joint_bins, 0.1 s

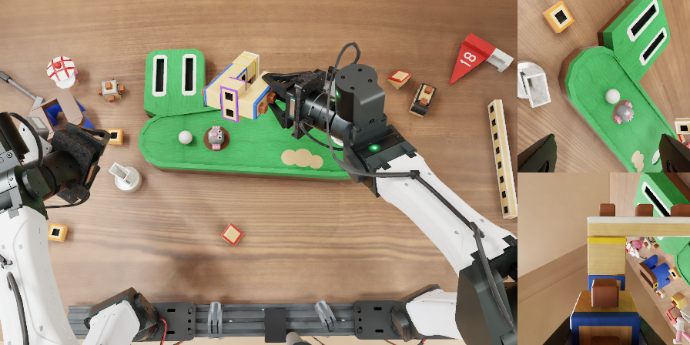R joints 24 88 54 13 -27 104, 385 7 228, 57 76 -32, -50 1 -87, 31. L joints 25 67 59 -55 29 -37, 281 297 203, 57 -26 -78, 64 -46 62, 65. Camera 32 22 907, 28 1 -96, -1 -100 -1

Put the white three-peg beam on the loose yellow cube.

128 128 128 128 128 128 48 133 137 133 127 125 138 169
